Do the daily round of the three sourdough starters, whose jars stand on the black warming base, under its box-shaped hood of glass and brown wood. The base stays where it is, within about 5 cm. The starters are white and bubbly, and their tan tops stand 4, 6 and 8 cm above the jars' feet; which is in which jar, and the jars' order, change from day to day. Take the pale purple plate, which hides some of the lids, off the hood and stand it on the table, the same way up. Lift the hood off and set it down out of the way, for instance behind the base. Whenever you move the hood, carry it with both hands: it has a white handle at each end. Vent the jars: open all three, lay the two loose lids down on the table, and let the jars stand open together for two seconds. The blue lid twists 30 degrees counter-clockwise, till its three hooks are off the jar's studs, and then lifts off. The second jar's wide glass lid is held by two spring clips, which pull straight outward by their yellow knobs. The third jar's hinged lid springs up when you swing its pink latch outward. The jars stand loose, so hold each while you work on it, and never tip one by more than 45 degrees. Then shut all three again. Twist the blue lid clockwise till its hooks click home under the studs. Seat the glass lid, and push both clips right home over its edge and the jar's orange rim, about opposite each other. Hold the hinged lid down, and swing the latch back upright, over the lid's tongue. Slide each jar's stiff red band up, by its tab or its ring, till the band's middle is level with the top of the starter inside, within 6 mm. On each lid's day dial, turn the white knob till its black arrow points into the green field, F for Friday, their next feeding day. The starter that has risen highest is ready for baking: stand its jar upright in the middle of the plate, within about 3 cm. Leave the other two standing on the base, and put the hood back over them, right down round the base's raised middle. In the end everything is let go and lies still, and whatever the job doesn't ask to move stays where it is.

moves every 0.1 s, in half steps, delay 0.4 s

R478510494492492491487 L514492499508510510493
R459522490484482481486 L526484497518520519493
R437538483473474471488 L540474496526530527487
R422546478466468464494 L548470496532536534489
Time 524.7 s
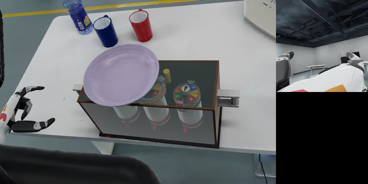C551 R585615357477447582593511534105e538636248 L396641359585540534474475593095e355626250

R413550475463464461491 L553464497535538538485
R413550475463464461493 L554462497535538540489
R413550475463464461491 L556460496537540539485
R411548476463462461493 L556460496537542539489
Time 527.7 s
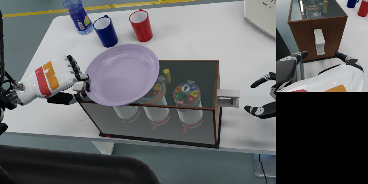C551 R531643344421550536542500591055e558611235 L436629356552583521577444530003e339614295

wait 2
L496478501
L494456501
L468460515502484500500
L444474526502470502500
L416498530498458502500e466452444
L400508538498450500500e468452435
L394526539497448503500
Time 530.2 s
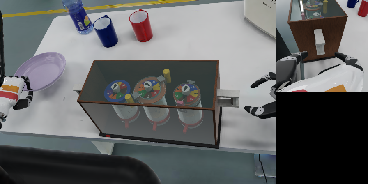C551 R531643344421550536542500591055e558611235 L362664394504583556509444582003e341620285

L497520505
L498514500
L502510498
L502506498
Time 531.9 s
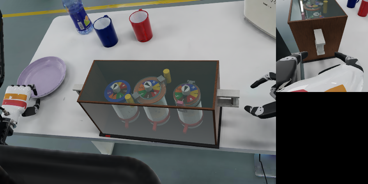C551 R531643344421550536542500591055e558611235 L360677396504583556507444582019e345624290

L565440460478512462510e459440480
L584442462471516451509
L594440462468518447511
L596440461468518447508
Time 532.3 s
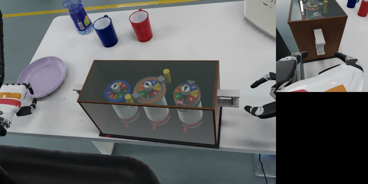C551 R531643344421550536542500591055e558611235 L365667390514584552502447585022e339618286

L596440463470518447511
L596442463470518447509
L588446469474516452510
L581448475476512456508
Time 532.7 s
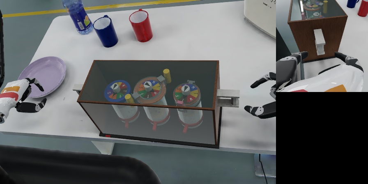C551 R531643344421550536542500591055e558611235 L384657381552581527495472596033e334610284

L560458483483508467507
L541468491489506476505
L518478500498502488500e508516500
L505486505e505510497
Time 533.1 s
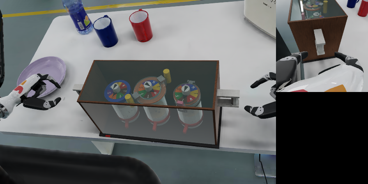C551 R531643344421550536542500591055e558611235 L403647373581559502500496600043e334609284

L500494502
L498496502
L499496504
L499494504
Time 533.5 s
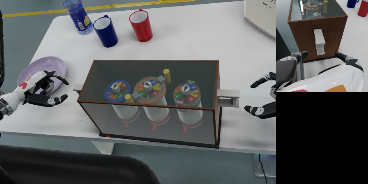C551 R531643344421550536542500591055e558611235 L408643372586551497503500600045e335611285

L499496504
L500496502
hold
hold
hold
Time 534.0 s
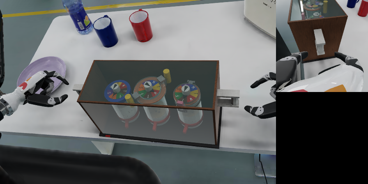C551 R531643344421550536542500591055e558611235 L408643371586551497503500600045e335611285

hold
R487508505 L515508501
R473516510 L529516500
R462520514 L543520499
R458520515500502502500 L547520500
R464516514 L539514500
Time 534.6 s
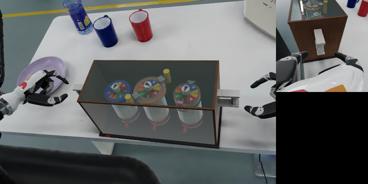C551 R531644344422551536542500591055e558612235 L409644372586551498502500600045e336612285

R471510510 L529510500
R487504507502500500460 L516508501500500498460
R495500503502500500460 L506504501500500498460
R498498502502502500478 L502502500500500500478
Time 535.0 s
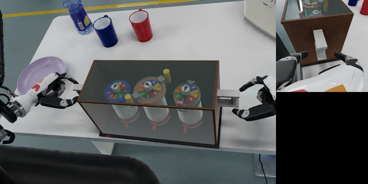C551 R523649346422550536542501591055e556616238 L417648372586551498503500600045e339617287

R498498500500502500490 L502502498498500500490
R500498500500500502490 L502502498498500500490
R500498500500500502490 L502502498500502500489
hold
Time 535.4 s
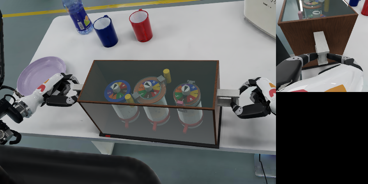C551 R522650347422551537542500591016e555618238 L419649372586551498502499600015e340619288

hold
hold
hold
R500476502 L502478498
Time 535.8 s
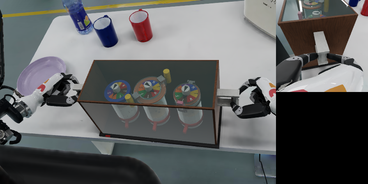C551 R522650347422550537543500590016e555618238 L419649372586551498502500600015e340619288

R500454502 L502456498
R498418502 L500418502
R499396504 L500396502
R501382504 L502382502
R501380504 L502378502
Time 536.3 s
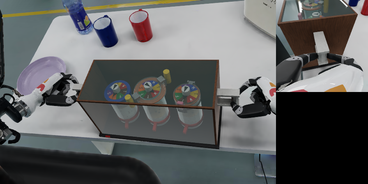C551 R522646347422550537543502590016e556616239 L419646371586551497503501600015e339617289

R501378504505498497490e543410518 L502376502
R501380504505498495490e540394516 L502378502
R504400507503498493490 L504398507
R503418514 L504414511e488432531
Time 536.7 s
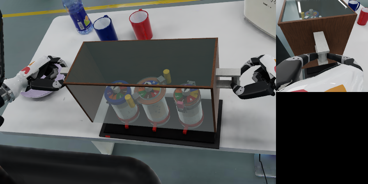C551 R522624347421549537543503590016e562607241 L419624371586550497502502600015e335609292

R510450547e512456547 L509446543504500499490e502448547
R515476579e509478572 L511468573506498501490
R520482602 L519466600507498496490
R523484620504498499490 L524468615507496494490
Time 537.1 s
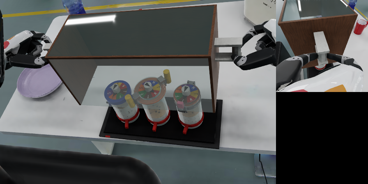C551 R522605348422550536543502590016e567594247 L419605372586550496503503600015e334601300

R523486626 L525470619507496494490e557500584
R522488624e472490608 L525470619507496494490e560488579
R519494621504498501490e466476601 L523470618507496494490
R525500619 L526482615505496495490
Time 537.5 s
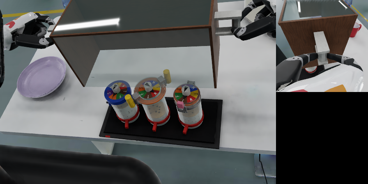C551 R526603367421551535541501591016e566592263 L422605390585553497502503600015e340598312

R520536594 L523522589503498495490
R513564571 L518552568503498495490
R507594535 L511584534
R502602512 L507594513
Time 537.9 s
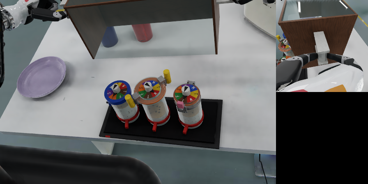C551 R530604391421550534539500592016e560593283 L426605413585552499501501600015e352600326

R500610502 L504604501
R500612500 L504606499
R500604500 L504600499
R500598500 L504594501
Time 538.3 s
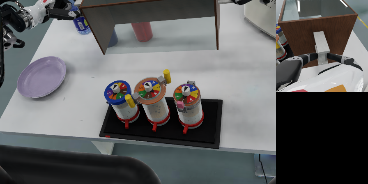C551 R532621400421550535540499592016e553598292 L428621422585552500500500600015e361604330

R500574500 L504570501
R500554500 L504550501
R500534502 L505530503
R500526502 L504522501
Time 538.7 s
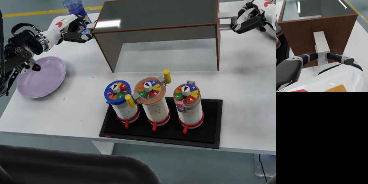C551 R532642400421550535540500592016e549605293 L428642422586552500500500600015e364611329

R500512502 L502508502
R498504500 L502504502
hold
hold
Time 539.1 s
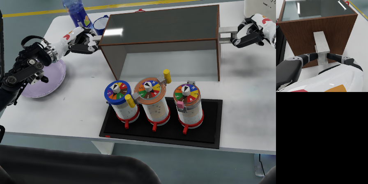C551 R532651400421550535540500591016e546608295 L428650422586551500500500600015e368614328

hold
hold
hold
hold
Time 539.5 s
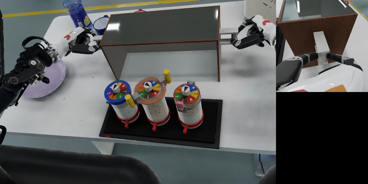C551 R532651400421550535541500591016e545608295 L428650422586551500500500600015e368615329

R498500500500498500540 L500500500500500500540
R498500500500498500540 L500498500500500500540
R498500500500498500527 L498498502500500500525
R504502499500500500508 L497498503500500500507
R523490491500500500505 L476486503
R541476483 L454472504
R541458473500494492500 L447476489502498498500
R526448466501486485500 L453488473501498496500
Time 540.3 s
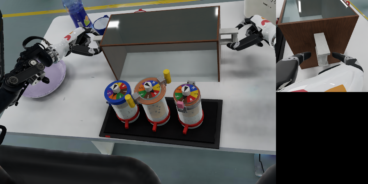C551 R532651400420550535540499592045e546608295 L429651421586551499501500600045e367614328

R494434452504468472500 L472518434500500492505
R470426443506456462500 L488534406499500488505
R452426437507450458500 L505546380496502482525
R447436432507450456500 L514542374496502480524
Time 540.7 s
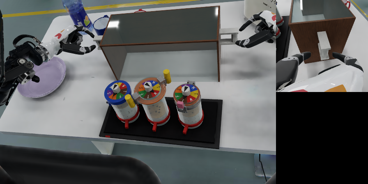C551 R537644395421554530534498594045e552603291 L422646418587549498502500600045e361614324

R437448423507450456496 L528540371496504480530
R431458416509452455500 L537536374496504480522e486540415
R426466413507452456500 L540534389497506484513e497536429
R426470413505450454500 L542534401495508487506
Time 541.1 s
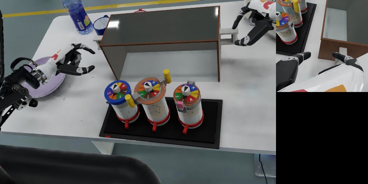C551 R528631382435576507498489599045e559593284 L424652396593538496505499600067e351620310

R430470423506454460500 L531522432498506492500
R439472433507458466500 L520514457499502494500
R457480452505470474500 L506506482
R468484466503480483500 L501502496
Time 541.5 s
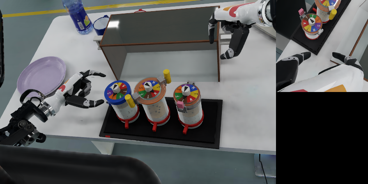C551 R513624364464593492459492591045e563584280 L433658373596527490511500599088e349625298

R486492484500490492500
R495498497e498484500 L498498502
Re500486498 L498500502
R502496502 L497500505
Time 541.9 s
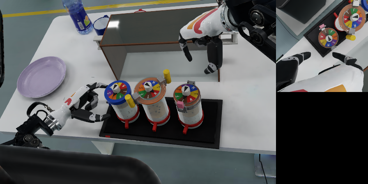C551 R503620353485598489439499579045e563579281 L435660367596525488512500599088e349627294

R502496502 L497500505
hold
hold
hold
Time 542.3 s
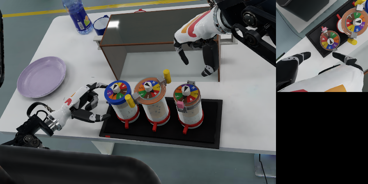C551 R502620352486598489437500578045e562577282 L436660367596524488512500599088e349627294

hold
hold
hold
L516504497
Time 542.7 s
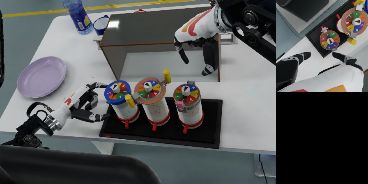C551 R502619352486598489437500578045e562577282 L435660368596525489512500599088e350628294

L532508495
L543510493
L546510494
L540508494
L532506495
L518502496500502500460
L507500496500502500460
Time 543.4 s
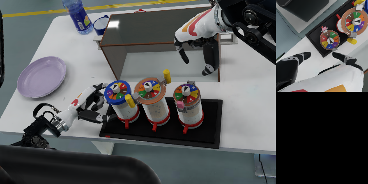C551 R502619352486598489437500578045e562577281 L442662367596525489511500599088e353630295

L502502498500500502460
L502502498500500502460
L502502498498500500460
L502502498498500500460
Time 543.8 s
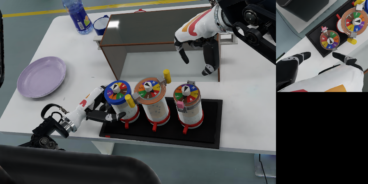C551 R502619352486598489437500578045e562577281 L446662366596524489511500599065e356632295

hold
hold
hold
hold
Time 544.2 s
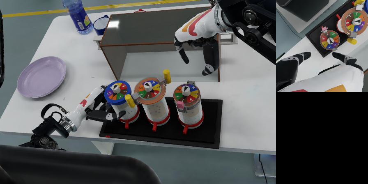C551 R502619352486598489437500578045e562577281 L446662366596525489511500599065e355632295

L495482503
L489464506500498500490
L457464528504484499490
L430472547504474499490
L408484558500466500490
L401480564502464500490
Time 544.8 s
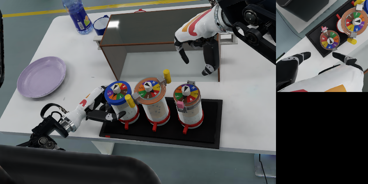C551 R502619352486598489437500578045e562577281 L445660366596526489511502599065e354631295

L397482565502466500490
L399482564502468500490
L398484567502468500490e494498493
L398484569502470500490e500500498
